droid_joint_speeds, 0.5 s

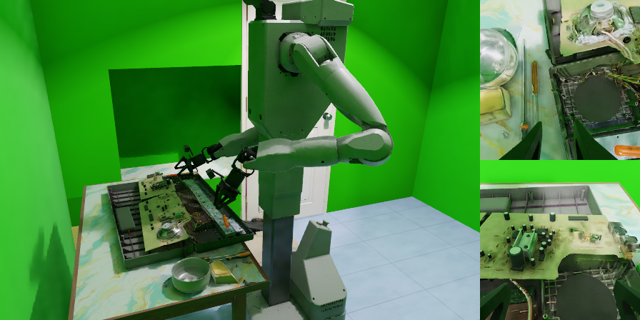R joints 28 -3 -2 103 -3 -7 -1, 446 -262 116, 92 -4 -38, -4 -100 1, 89. L joints -22 50 -17 -122 59 40 -38, 405 292 182, 59 2 -81, -13 -99 -11, 28. Torso joints -46. Base. Camera 742 1428 791, -33 -88 -34, -94 35 0

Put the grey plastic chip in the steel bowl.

[0.00, 0.00, 0.00, 0.00, 0.00, 0.00, 0.00, 0.01, -0.08, 0.53, -0.21, 0.03, -0.28, -0.12, 0.59, 0.70, 0.000, 0.000, 0.000, 0.000]
